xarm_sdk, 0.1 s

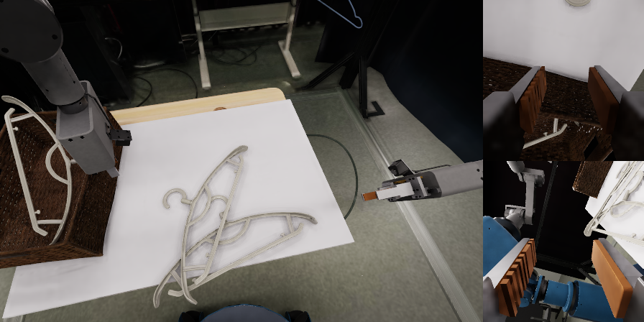R 470 -254 172, -21 98 0, 30 6 -95, 36. L 535 265 183, -12 6 -99, -91 -40 9, 27. Base. Camera 299 -1 586, 52 1 -86, 0 -100 -1
right.set_servo_cartesian([469.6, -253.8, 172.1, -90.0, -17.9, 11.9])
right.set_gripper_position(446)
left.set_servo_cartesian([535.2, 265.0, 183.4, 175.0, 6.1, -66.6])
left.set_gripper_position(343)
base.move(0.0, 0.0, 0.0)

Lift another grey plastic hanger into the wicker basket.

right.set_servo_cartesian([469.6, -253.7, 172.1, -90.0, -18.0, 11.9])
right.set_gripper_position(447)
left.set_servo_cartesian([517.2, 212.0, 172.8, 175.3, -0.2, -50.4])
left.set_gripper_position(335)
